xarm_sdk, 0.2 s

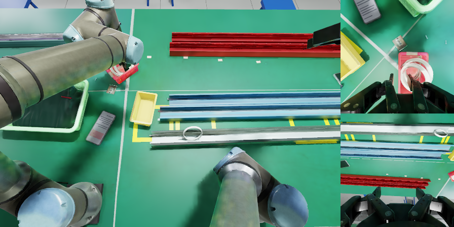R 375 -387 440, 50 -2 -87, -2 100 -4, 88. L 575 200 102, 0 0 -100, 74 67 0, 38. Camera 71 2 747, 38 -2 -93, -2 -100 2
right.set_servo_cartesian([374.9, -387.3, 440.1, -177.6, 30.0, -177.5])
right.set_gripper_position(850)
left.set_servo_cartesian([575.3, 200.3, 101.8, 180.0, 0.0, 132.2])
left.set_gripper_position(370)

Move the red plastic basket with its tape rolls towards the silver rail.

left.set_servo_cartesian([573.8, 200.9, 86.9, 180.2, -0.5, 132.2])
left.set_gripper_position(234)
